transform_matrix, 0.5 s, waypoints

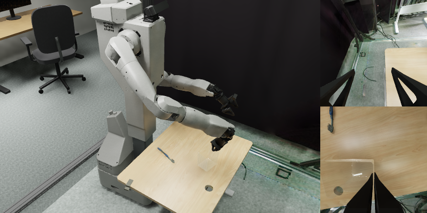R 586 -84 109, -36 10 -93, 33 94 -3, 3. L 604 296 182, 79 9 -60, -1 -99 -16, 90. Base. Camera 919 -1411 1347, -39 73 -56, 88 48 0
right matrix: -0.870 0.333 -0.364 0.586 0.320 0.942 0.096 -0.084 0.375 -0.033 -0.927 0.109; gripper: 0.003
left matrix: 0.611 -0.009 0.791 0.604 -0.134 -0.987 0.093 0.296 0.780 -0.163 -0.604 0.182; gripper: 0.090
base: 0.000 0.000 0.000

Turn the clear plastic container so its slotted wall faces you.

right matrix: -0.927 0.034 -0.373 0.583 0.048 0.998 -0.030 -0.087 0.371 -0.045 -0.927 0.103; gripper: 0.000
left matrix: 0.611 -0.009 0.792 0.604 -0.134 -0.987 0.093 0.296 0.780 -0.163 -0.604 0.182; gripper: 0.089
base: 0.000 0.000 -0.001
